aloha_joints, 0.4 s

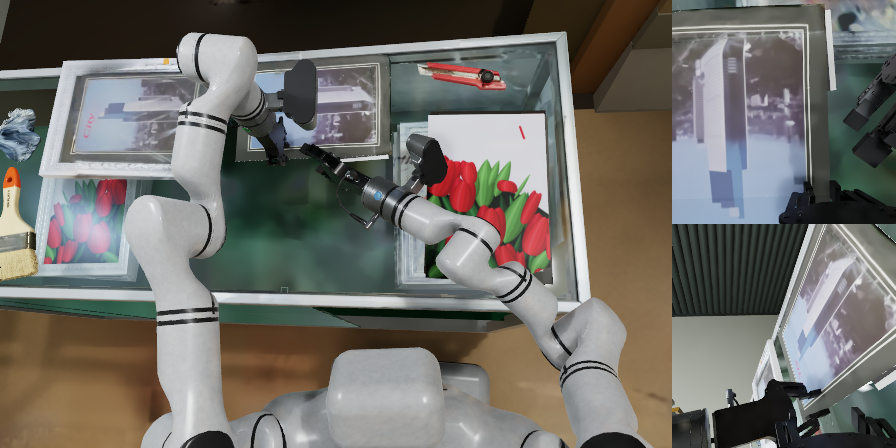R joints 42 122 -106 -94 -146 -45 268, 442 154 43, 53 77 -34, -21 -27 -94, 61. L joints -90 -83 109 16 114 99 -99, 472 223 12, 5 0 -100, -100 -2 -5, 23. Camera 125 -18 849, 24 16 -96, 4 -99 -15
[-1.572, -1.446, 1.907, 0.280, 1.994, 1.726, -1.737, 0.38, 0.739, 2.121, -1.854, -1.634, -2.542, -0.780, 4.678, 0.98]

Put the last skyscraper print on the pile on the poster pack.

[-1.573, -1.445, 1.907, 0.277, 1.995, 1.719, -1.736, 0.39, 0.764, 2.064, -1.897, -1.613, -2.532, -0.736, 4.718, 1.00]
